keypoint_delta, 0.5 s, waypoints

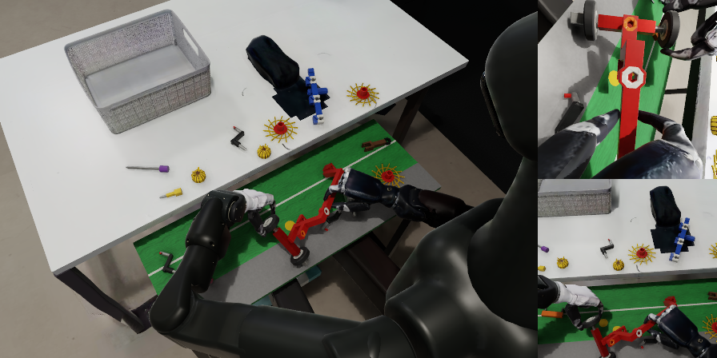R 150 911 519, -79 61 -6, -59 -72 36, 16, tips 1 92 166, -1 129 182, -14 93 121, -32 100 124, -51 106 119. L -1 912 459, 26 92 -30, 37 20 91, 55, tips -4 88 165, -5 160 169, 12 111 112, 28 109 113, 48 110 110. Camera 882, 0 84 55, 100 0 0

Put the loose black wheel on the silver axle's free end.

R499500498490489506509513494t500500500 L507508495486490455518506537t500500500i500500500
